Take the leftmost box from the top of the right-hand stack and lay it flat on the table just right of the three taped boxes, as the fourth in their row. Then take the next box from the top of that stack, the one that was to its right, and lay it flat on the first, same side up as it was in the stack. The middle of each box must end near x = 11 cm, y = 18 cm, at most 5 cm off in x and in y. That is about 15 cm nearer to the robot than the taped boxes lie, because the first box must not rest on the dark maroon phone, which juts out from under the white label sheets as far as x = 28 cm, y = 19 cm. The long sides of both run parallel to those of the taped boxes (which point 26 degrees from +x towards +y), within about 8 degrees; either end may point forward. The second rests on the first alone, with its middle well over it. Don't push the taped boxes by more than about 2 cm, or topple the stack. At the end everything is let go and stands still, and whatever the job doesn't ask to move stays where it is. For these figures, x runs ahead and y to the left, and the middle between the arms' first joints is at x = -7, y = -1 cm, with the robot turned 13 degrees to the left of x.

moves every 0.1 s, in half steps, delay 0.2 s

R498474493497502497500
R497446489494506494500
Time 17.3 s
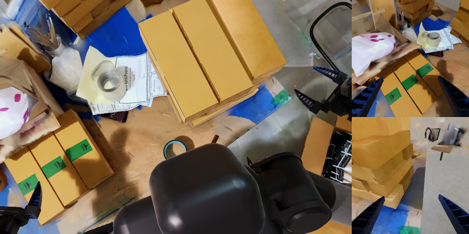C578 R606738333428527564566502575102e620697237 L392709250503558581600500496102e428704156

R498416480493508489500
R496400473489510488500
R495394471488510485500e509398435
R495392471488508485500e504392444
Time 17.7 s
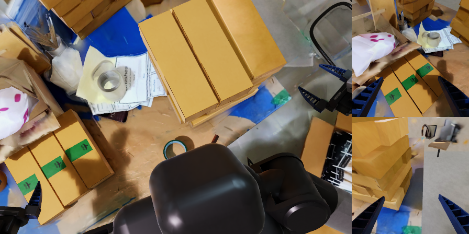C578 R605722330434535566572504570102e622686227 L392709250503558581600500496102e428704156

R495394471486508485500
R494392473489510484500
R494390473489510484500
R496390473488510485500
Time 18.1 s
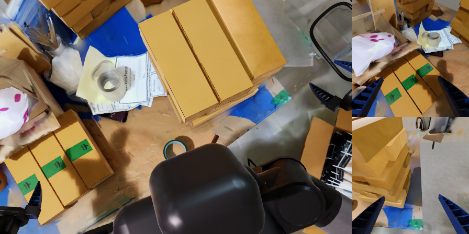C578 R604702325441545567576504565102e622668218 L392709250503558581600500496102e428704156

R492392474488510485500
R489392477489508484500
R454416493489500484500
R425438511490492486500
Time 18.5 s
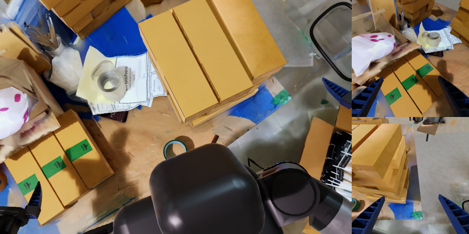C578 R602676319452557566582502558102e617649214 L392709250503558581600500496102e428704156

R417472517492486491500
R426496520497484495500
R428504520497484497500
R451502513496490499500
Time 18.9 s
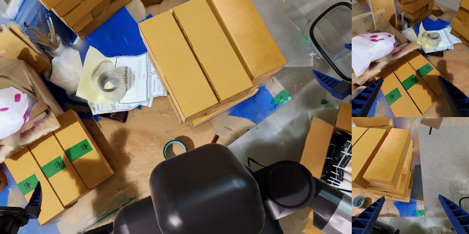C578 R587669323451563560577499564102e616638218 L392709250503558581600500496102e428704156

R453504514499490497500
R441504518499488497500
R429506518497486497500
R454504512499490497500
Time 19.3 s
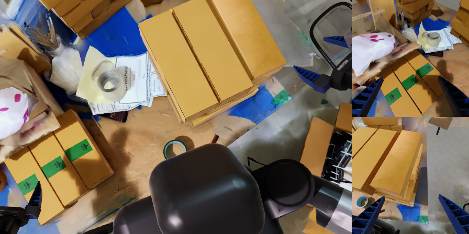C578 R578669326448565556573500569102e617636223 L392709250503558581600500496102e428704156

R453506510497492497500
R439506513497492497500e512498546
R428508514497488495500e517502558
R449498508501490498500
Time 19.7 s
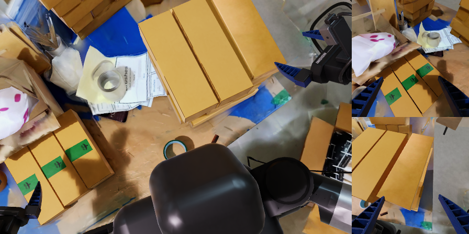C578 R565671329446567550568500573102e619633232 L392709250503558581600500496102e428704156

R450500498499494497500
R438504496496500494500
R421502491497496495500e526546587
R442496491501492498500
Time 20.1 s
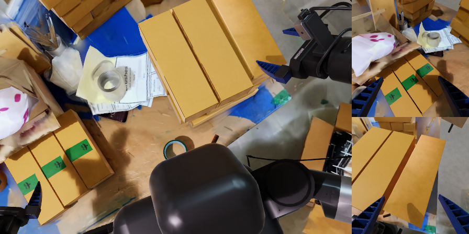C578 R554672330447571547567501574102e622635242 L392709250503558581600500496102e428704156

R449500483499498497500
R442506479496508494500
R428504470498506493500
R450498479
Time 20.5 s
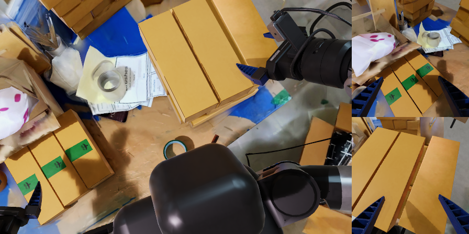C578 R544672328449572546568502573102e624640254 L392709250503558581600500496102e428704156

R453498478497502495500
R444502473492512491500e462482590
R429502466495510490500
R453500476498504493500
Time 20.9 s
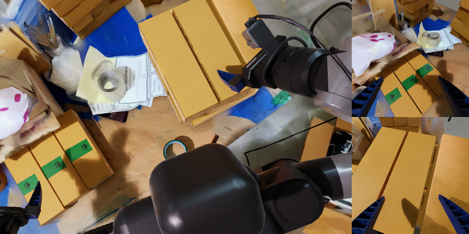C578 R531673322456577546574502567102e619639270 L392709250503558581600500496102e428704156

R455498477494508492500
R446498474490518492500
R438494471491514491500
R449494477491514491500
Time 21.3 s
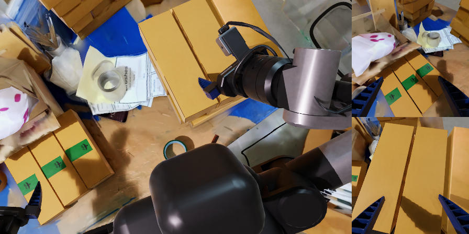C578 R520674317465582545581502559102e608632284 L392709250503558581600500496102e428704156

R458494482492514493500e449404451
R468490487494518494500e456400424
R475486492496518494500e456412429
R482486498499516497500e464438444
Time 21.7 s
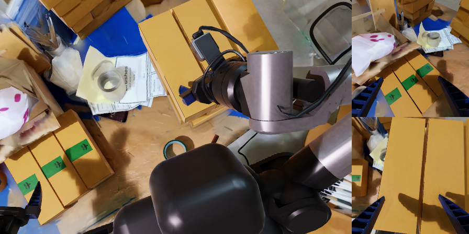C578 R512674312473587541584501554102e595620286 L392709250503558581600500496102e428704156

R487488500501510498500
R489496496497506497500
R489496496496504499500
R489498496496504499500
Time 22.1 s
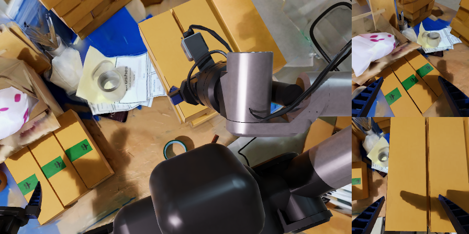C578 R509673311479589541589500546102e588609278 L392709250503558581600500496102e428704156

R491498497498506499500e478476470
R489498496498506499500e478474463
R494494500
R496496501
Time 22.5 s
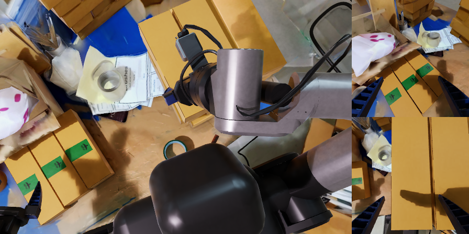C578 R507673310480590539590500544102e585607275 L392709250503558581600500496102e428704156

hold
hold
hold
R497518503498500499500
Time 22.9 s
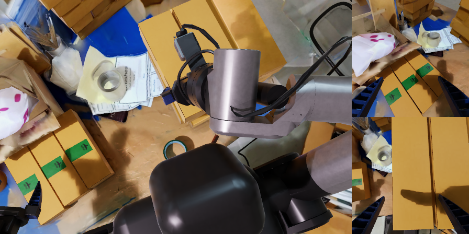C578 R506672310481590540590500543102e583605273 L392709250503558581600500496102e428704156

R493536508
R499540510497500497500
R499532508e483488482
R499524508e484484472
R504516508
